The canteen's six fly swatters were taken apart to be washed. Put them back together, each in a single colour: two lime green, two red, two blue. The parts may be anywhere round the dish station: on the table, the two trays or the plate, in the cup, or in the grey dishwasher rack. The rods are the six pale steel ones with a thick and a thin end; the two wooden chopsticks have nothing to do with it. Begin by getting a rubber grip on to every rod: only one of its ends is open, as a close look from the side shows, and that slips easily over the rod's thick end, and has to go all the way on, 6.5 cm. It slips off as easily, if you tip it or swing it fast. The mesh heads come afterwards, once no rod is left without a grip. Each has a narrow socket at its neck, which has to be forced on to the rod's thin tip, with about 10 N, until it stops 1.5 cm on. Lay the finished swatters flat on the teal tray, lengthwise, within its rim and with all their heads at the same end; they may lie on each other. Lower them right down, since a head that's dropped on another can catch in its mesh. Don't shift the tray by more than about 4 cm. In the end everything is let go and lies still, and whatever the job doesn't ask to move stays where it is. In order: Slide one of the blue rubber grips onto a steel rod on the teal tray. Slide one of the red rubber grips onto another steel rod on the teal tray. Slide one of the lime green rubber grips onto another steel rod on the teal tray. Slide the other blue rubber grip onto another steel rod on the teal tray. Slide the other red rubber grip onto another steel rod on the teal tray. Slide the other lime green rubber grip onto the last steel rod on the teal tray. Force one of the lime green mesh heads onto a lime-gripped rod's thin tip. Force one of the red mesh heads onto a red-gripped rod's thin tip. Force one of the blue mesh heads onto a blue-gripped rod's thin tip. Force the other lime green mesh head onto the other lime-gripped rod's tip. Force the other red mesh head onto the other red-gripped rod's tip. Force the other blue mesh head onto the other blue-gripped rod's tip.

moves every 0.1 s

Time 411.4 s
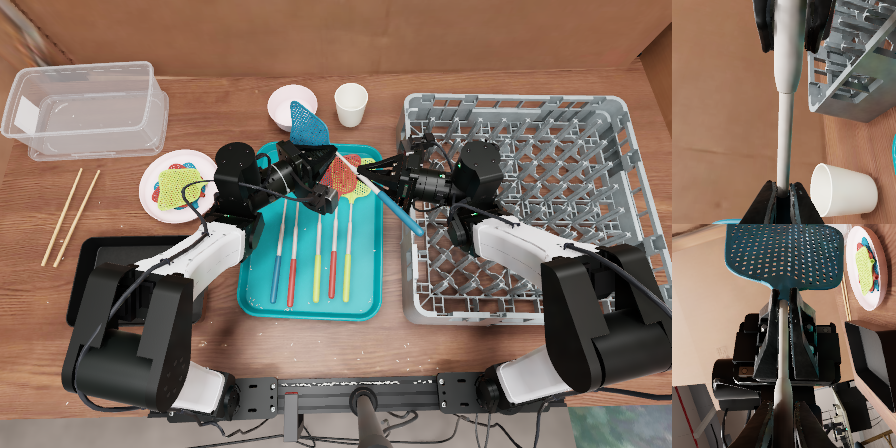C571 R511646326403506524499596473008 L502650339581515557501596473009

R502510509497511498493 L535499459497531494493
R505509504497511498493 L532500464497531494493
R506509501497510498493 L530501469497530494493
R504513503496509498493 L527505470497527495493
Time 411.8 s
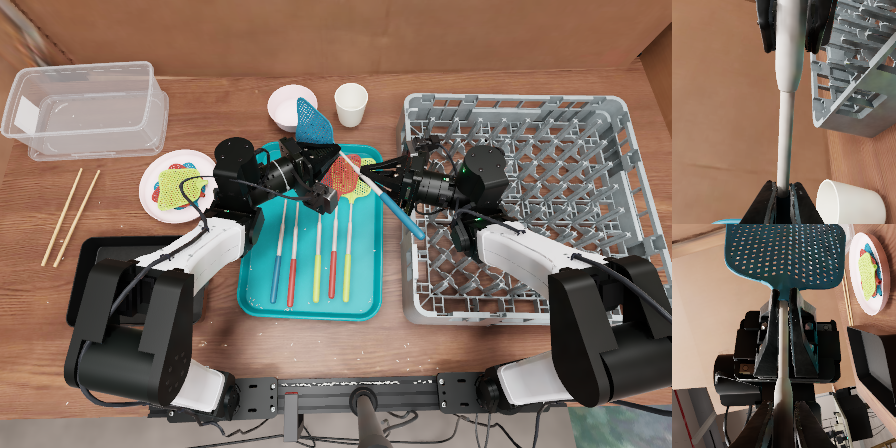C571 R513645324404505528498597475008 L504648338585513551501596474009

R504514501495507498493 L522508474496524496493
R504513500495506498493 L519509478496521497493
R504512499496505498493 L516509481497519497493
R504512498496505498493 L513510484497517497493
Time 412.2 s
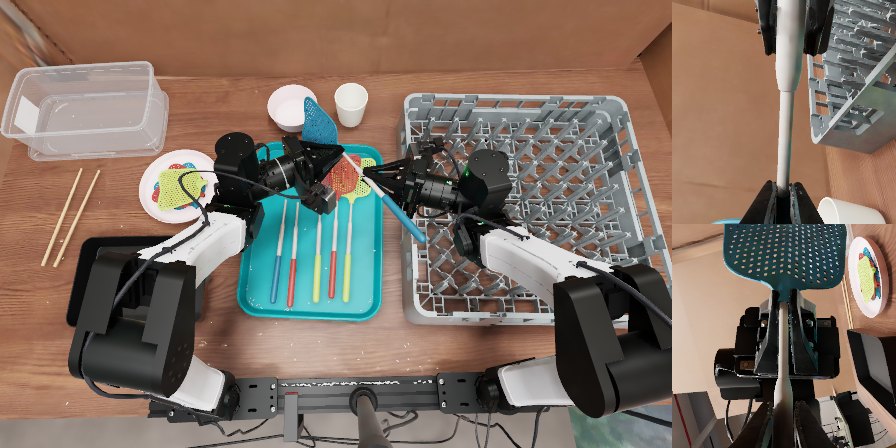C571 R514645324405506530498597474008 L505648337589512544501596473009

R504513497496504498493 L510512487497515498493
R504511496496503499493 L508511491497513498493
R504511496496503499493 L506511493497511498492
R503512496496502499493 L504512494496509499493
